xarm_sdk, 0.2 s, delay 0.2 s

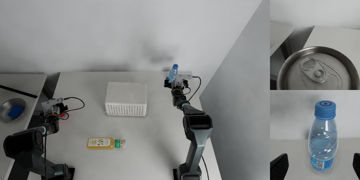R 552 -309 122, 93 -3 -38, -3 -100 1, 93. L 376 420 100, 87 29 -39, 32 -95 0, 58. Camera -99 -42 959, 56 -1 -83, 0 -100 2
right.set_servo_cartesian([552.5, -308.8, 121.6, 178.0, -67.8, 0.1])
right.set_gripper_position(845)
left.set_servo_cartesian([375.6, 420.1, 99.9, -179.4, -67.2, 17.9])
left.set_gripper_position(523)

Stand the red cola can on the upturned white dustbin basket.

right.set_servo_cartesian([555.4, -308.8, 137.5, 177.3, -70.9, 0.8])
right.set_gripper_position(848)
left.set_servo_cartesian([381.4, 421.4, 114.8, -178.8, -70.0, 16.7])
left.set_gripper_position(152)
